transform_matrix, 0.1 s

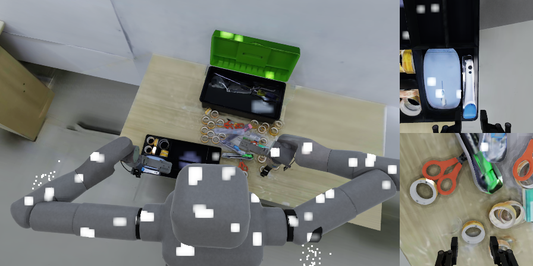R 242 -246 42, 0 0 -100, 86 -50 0, 44. L 232 298 72, 0 0 -100, -98 17 0, 26. Camera -9 24 1211, 33 2 -94, 1 -100 -2
right matrix: 0.505 0.863 0.003 0.242 0.863 -0.505 0.005 -0.246 0.006 0.001 -1.000 0.042; gripper: 0.044
left matrix: -0.174 -0.985 0.001 0.232 -0.985 0.174 -0.004 0.298 0.004 -0.001 -1.000 0.072; gripper: 0.026

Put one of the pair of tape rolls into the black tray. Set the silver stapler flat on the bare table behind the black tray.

right matrix: 0.506 0.862 0.002 0.243 0.862 -0.506 0.004 -0.247 0.005 0.000 -1.000 0.026
left matrix: -0.181 -0.983 0.002 0.235 -0.983 0.181 -0.004 0.300 0.004 -0.002 -1.000 0.060
